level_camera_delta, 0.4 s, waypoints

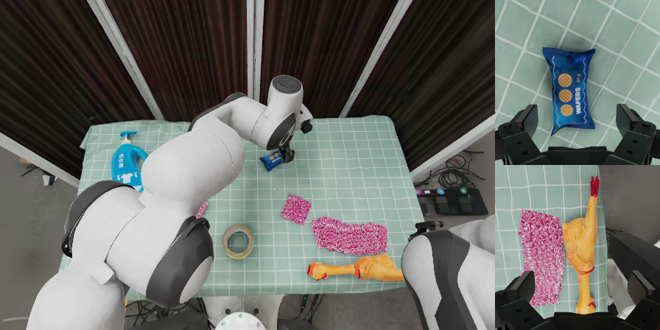R 378 651 62, 0 100 0, -3 0 -100, 85. L 90 807 432, 2 100 -1, 46 -2 -89, 72. Camera 890, -2 90 43, 100 2 0

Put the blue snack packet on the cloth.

R500500500500500500501 L499512505500498504501
